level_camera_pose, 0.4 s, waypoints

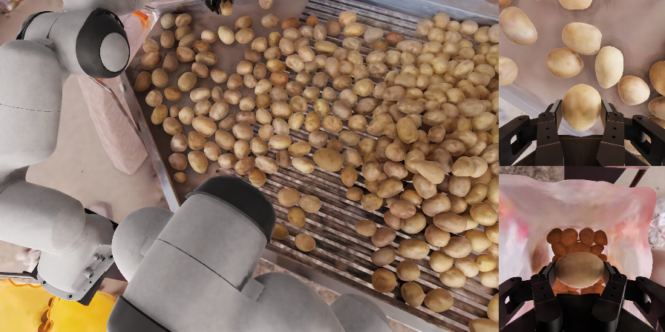R -151 1062 14, 19 97 -16, -13 -14 -98, 56. L -81 908 906, 8 98 18, -73 18 -66, 44. Camera 995, 0 93 36, 100 0 0
R462766254519597484487486402056 L480727477508598518427518434044

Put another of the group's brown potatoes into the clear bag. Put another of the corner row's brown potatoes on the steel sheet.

R461789254519597485485487402016 L480740480509598519426519436004
